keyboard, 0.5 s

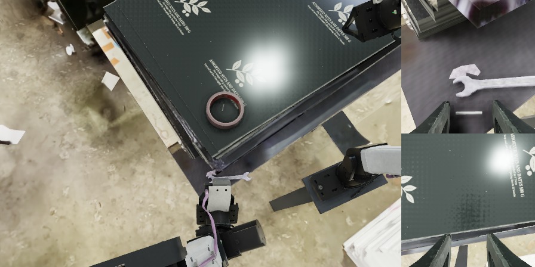R 321 513 406, -19 89 41, 91 1 41, 30. L 38 801 104, -3 58 81, 100 2 2, 36. Camera 814, 0 95 31, 100 0 0

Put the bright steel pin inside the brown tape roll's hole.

L> d1 x14
